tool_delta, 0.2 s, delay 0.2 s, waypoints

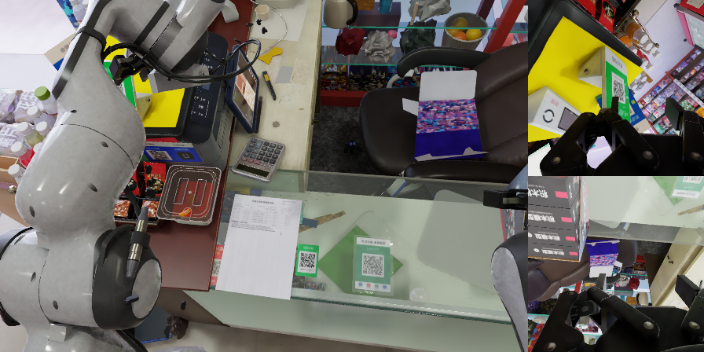R 389 719 322, 5 87 49, -100 2 7, 89. L -375 662 631, -70 70 11, -62 -53 -57, 62. Camera 1104, -9 87 48, 99 11 0

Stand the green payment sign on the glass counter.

L423449515475486478499
